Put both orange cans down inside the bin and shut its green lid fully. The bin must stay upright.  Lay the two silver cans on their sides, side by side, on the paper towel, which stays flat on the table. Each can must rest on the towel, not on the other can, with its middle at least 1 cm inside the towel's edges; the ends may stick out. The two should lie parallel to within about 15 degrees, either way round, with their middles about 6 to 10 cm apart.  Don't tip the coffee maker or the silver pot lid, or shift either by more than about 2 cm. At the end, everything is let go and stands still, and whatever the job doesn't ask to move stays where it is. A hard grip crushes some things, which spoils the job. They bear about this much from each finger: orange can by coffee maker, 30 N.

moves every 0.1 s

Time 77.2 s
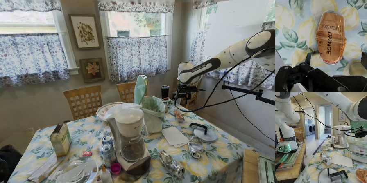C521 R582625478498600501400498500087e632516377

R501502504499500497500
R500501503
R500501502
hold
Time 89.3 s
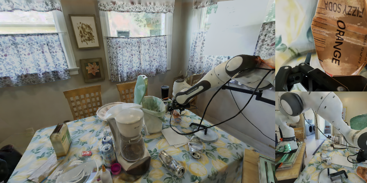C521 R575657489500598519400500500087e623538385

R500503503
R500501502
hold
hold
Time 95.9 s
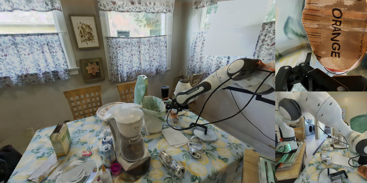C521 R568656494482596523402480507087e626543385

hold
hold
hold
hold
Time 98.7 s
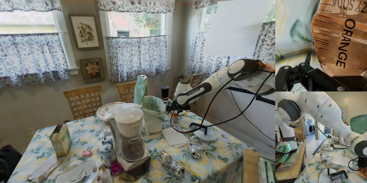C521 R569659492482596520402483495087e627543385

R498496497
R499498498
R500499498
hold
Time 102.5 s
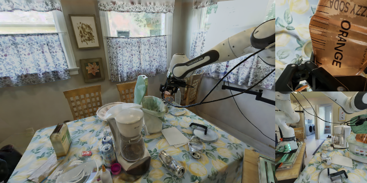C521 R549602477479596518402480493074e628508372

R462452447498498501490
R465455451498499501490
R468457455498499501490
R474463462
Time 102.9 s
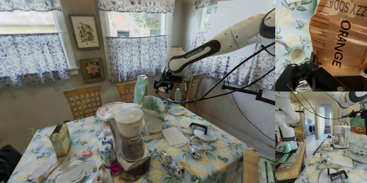C521 R536590464478596516402480492074e625499365

R479467468
R486475477499500502490
R491480483
R496486489
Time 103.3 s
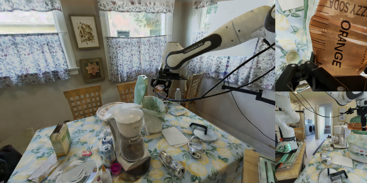C521 R531585457479596516402480492074e624495362

R499489493
R500490495
R500490496
R499490497
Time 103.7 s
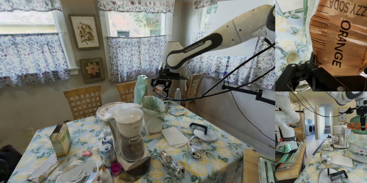C521 R531584456478596515403479493074e624494361

R499491498
R499494498
R500497499
hold
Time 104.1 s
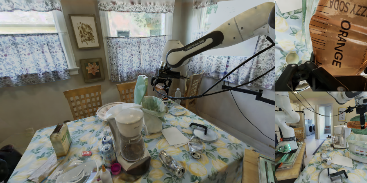C521 R531582456477596515403478493074e624493360

hold
hold
hold
hold
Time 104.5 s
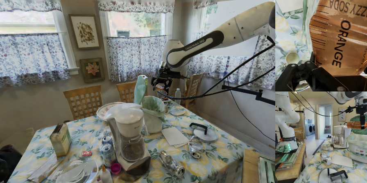C521 R531582456477596515403478492074e624493360

R498500501
R498500501
R498500501
R498500501
R498500501
R498500501
R498500501
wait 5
R493508508500500504490
R487514515500500507490
R478528526500500511490
R470540537500500513490
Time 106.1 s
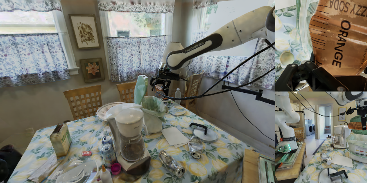C521 R528585459470594516405471492074e624496363

R464552540501499509490
R461560539501499505490
R463566533502501496490
R466568529502503490490
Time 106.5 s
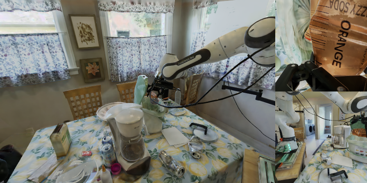C521 R518601467466593516406467491074e618509373

R474565525504507488490
R482562523505509487490
R492557521506509489490
R498554521506509491490
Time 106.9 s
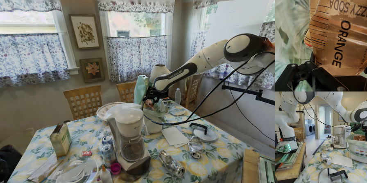C521 R512619470477595520403477496074e606519378

R501549520505507494490
R501546518504506496490
R500540515503504497490
R499535513503503497490
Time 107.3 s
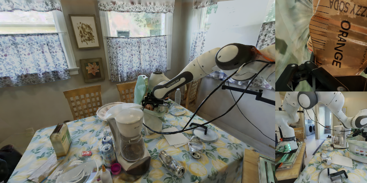C521 R512631473481595523402480500074e602526380

R499527511502502497490
R499522510502502497490
R500515508502502497490
R500511507502502497490
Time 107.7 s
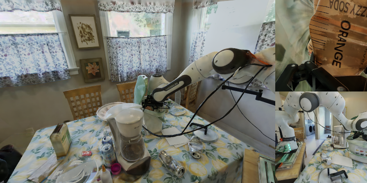C521 R512635474481595523402480501074e600530381

R500509506502501497490
R500508505502501497490
R501509504502501497490
R501509504502501497490
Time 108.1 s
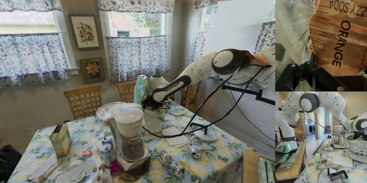C521 R511636475482595524402481500074e600530381

R501508503501502498490
R500506501
R501504500
R501503499
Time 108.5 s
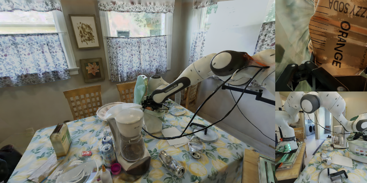C521 R511637476483595525402482502074e599532381

R501502499
hold
hold
hold
hold
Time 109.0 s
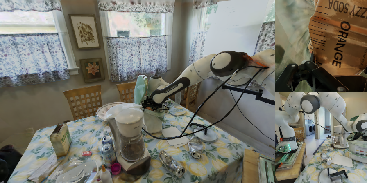C521 R512638476483595525402482502074e599532381

R500500498500499500514
R500500499500499500509
R500500499500499500509
R500500499500499500506
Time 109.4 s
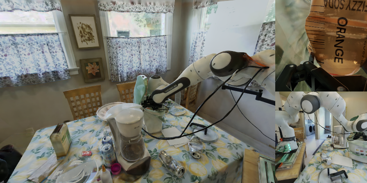C521 R511637476483595525402482502078e598532381

R501500499500499499505
R502501499500499499505
R502501499500499499505
R502501499500499499505
R502501499500499499505
R502501499500499499505
R502501499500499499505
R502501499500499500505
R502501499500500500505
R502501499500500500505
R502501499500500500505
R502501499500500500505
R502501499500500500505
R502501499500500500505
R502501499500500500496
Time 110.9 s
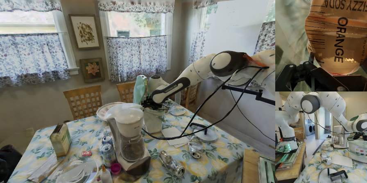C521 R511637476483595526402482502078e598532381

R502500499
R501500499
R500499499
R499498499
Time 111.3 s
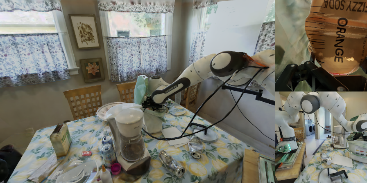C521 R512638476484595525401483501075e598532381

R499497499
R498497499
R498497499
R498497499
R498497499
R499491501
R499484503
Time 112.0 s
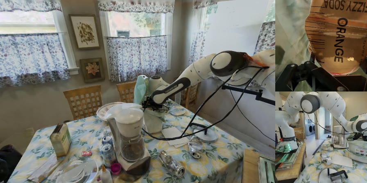C521 R512638475484595525401483501075e599532381

R499479504
R499475504
R499476503
R499480501
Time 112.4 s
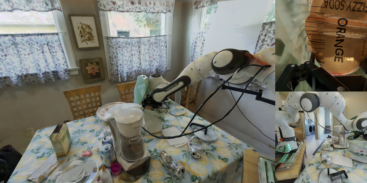C521 R512634476484595527402483501075e599530380

R500485500
R500490499
R500492499
R499492499
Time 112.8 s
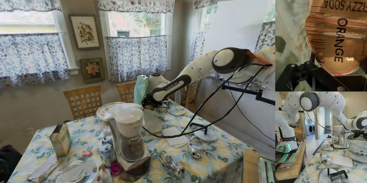C521 R512632476484595527401483501075e599529380

R499492500
R499492501
R499494502
R499497502
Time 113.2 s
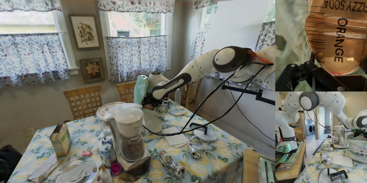C521 R512630476484595526402483502075e600528380

R499500502
R499502502
R499502502
R499502502
R499502502
R499502502
R499502502
R499502502
R499502502
R499502502
R499502501
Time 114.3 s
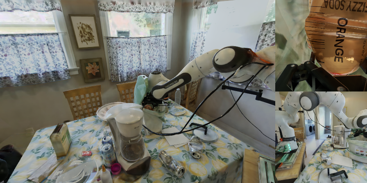C521 R512630476484595525402483502075e600528380

R499501501
R498501500
hold
hold
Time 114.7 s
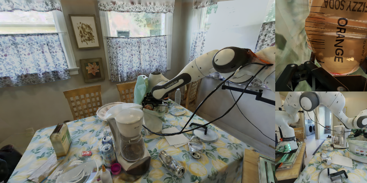C521 R512631476483595525402482502075e600528380

hold
hold
hold
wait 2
R501500500500500500509
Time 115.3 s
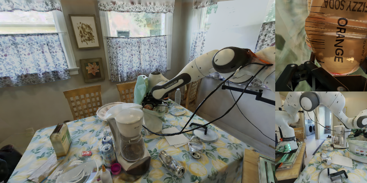C521 R511631476483595525402482502076e599528380

R501500500500500500509
R501500500500500500508
hold
hold
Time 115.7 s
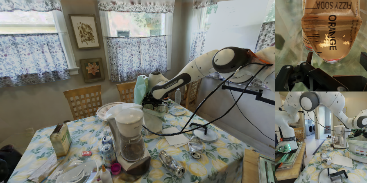C521 R511631476483595525402482502084e599528380

hold
hold
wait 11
R500500500500500500490
R500500500500500500490
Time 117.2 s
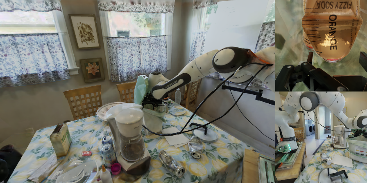C521 R512631476483595525402482502078e599528380

R500500500500500500491
hold
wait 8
R500490497499498500500
R501480494498497501500
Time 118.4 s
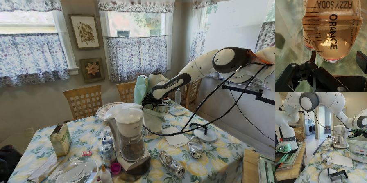C521 R511630476483595525402482501073e600528380

R503463489497496503500
R506448485496494504500
R513435481495492508500
R519427478495491511500
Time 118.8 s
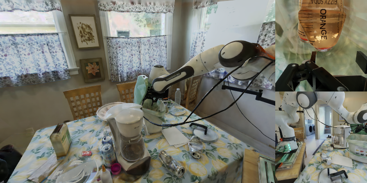C521 R510616476474594521404474496073e606523379

R530424473496492511500
R540424468497494510500
R540422466496495508500
R538421467496495507500
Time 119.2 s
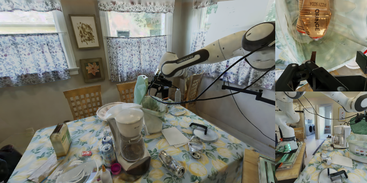C521 R519592472459590516409460492073e622511374

R530419471496494506500
R523419477496493507500
R515424481496493507500
R509429485496494507500
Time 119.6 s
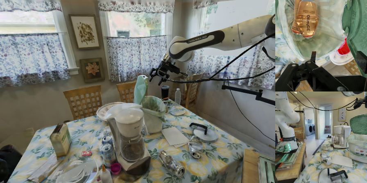C521 R525568466450586509414451487073e631502368

R497441489497495506500
R487449491497496505500
R472464491498498504500
R460475491499499504500
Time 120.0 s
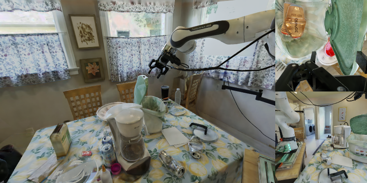C521 R520554462445583504417446485073e631501366

R455487492499500503500
R455495494499501503500
R465507502499503502500
R475515508499504502500
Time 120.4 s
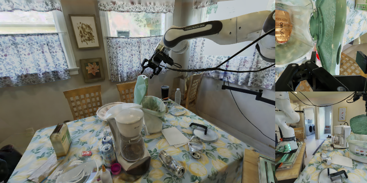C521 R507554457443582502419444483073e626502368

R485517512500504501500
R490514514500504501500
R504510515500504506500
R517508517499504510500
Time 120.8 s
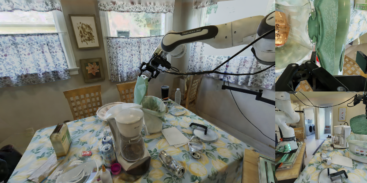C521 R505558459441581501420442484073e625505370

R534515517499504515500
R545522513497502519500
R548532510497501520500
R545538507497501520500
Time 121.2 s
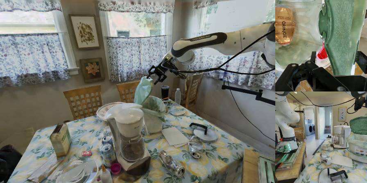C521 R519567464431572500428432488073e638510371

R536542504497501520500
R528543502497501521500
R521543502498501521500
R517542502498501520500
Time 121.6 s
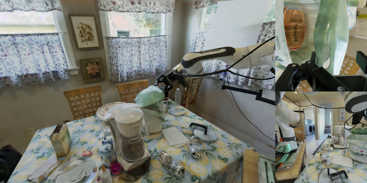C521 R530584465420560498440421490073e652524373

R516536503498501519500
R517531503498502517500
R524517504499502512500
R530506504500503508500
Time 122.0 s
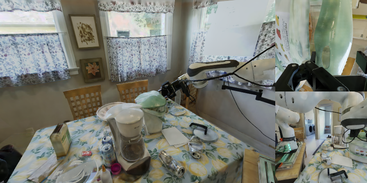C521 R537595465413549496452413492073e661537373

R536493502502502500500
R539484498502501494500
R542479493503500488500
R546481489503500482500
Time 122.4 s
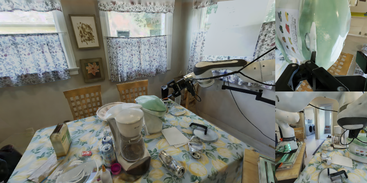C521 R547591466413549498452413491073e666536369

R542490476504498476500
R538498464503497472500
R522512444503495470500
R510522429503494469500
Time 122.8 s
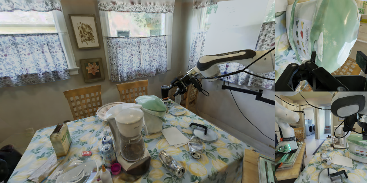C521 R554590457424564496437424484073e668522363

R499531418503493469500
R494536415504494470500
R492537416505494471500
R493537418507494471500
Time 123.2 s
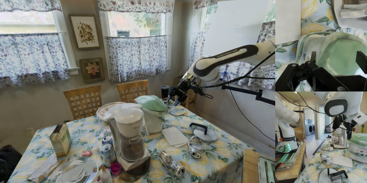C521 R547599431441580488424440475073e662508357

R494536420508495472500
R493536423509495472500e445441472
R492536425510495472500e437443472
R489535427511494473500
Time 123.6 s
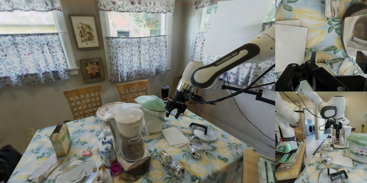C521 R542609404462591486416459465073e650495352

R488533429512494474500
R487531432513494475500
R489528440514494477500
R490525449515495479500
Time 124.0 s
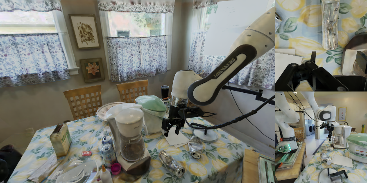C521 R535619378484598487413479455073e631485348

R492521463514496483500
R493516473514497486500
R494510486512498491500
R495506494510499494500
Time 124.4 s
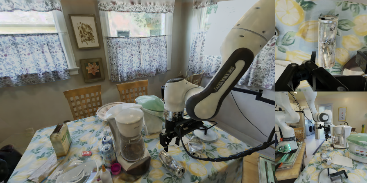C521 R533625365498600494414495450073e616481342

R498503502508500497500
R499501507506501499500
R499499508505501500500
R499498508505501500500
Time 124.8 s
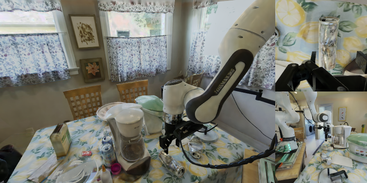C521 R533626365501600496414498449073e613480341

R498498507505501500500
R497498507505501500500
R497498506504501501500
R498498505503501501500
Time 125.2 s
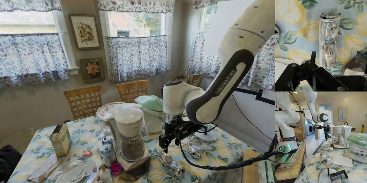C521 R533626366500600498413499450073e613480340

R499498503
hold
hold
R501501498
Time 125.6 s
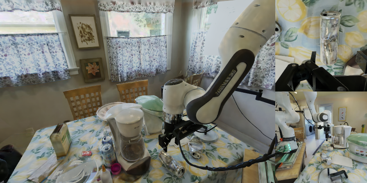C521 R532625367500600500413500450073e612480339

R500501498
hold
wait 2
R502510495
R505520491
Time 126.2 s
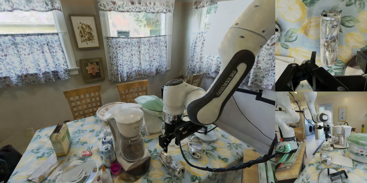C521 R533626367500600501413501450073e611480340

R510539484
R512553478
R510560477497501500500
R507562478495502500500
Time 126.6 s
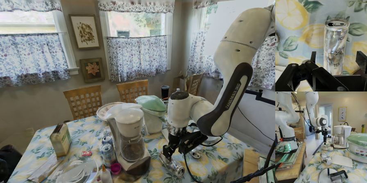C521 R537639363500600504413502450073e607484346

R503556484495502500500
R498550492495501500500
R495540497496501500500
R494532500497501500500
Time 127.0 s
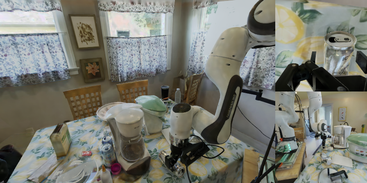C521 R538651360500600501413500451073e602492355

R495522500
R496515500
R497511500
R498509500
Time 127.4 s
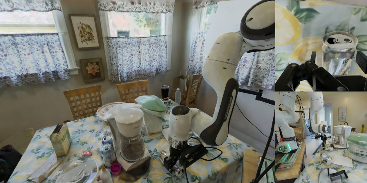C521 R537653360499600501413500451073e600495359

R499508499
R500508499
R500506499
R500504500
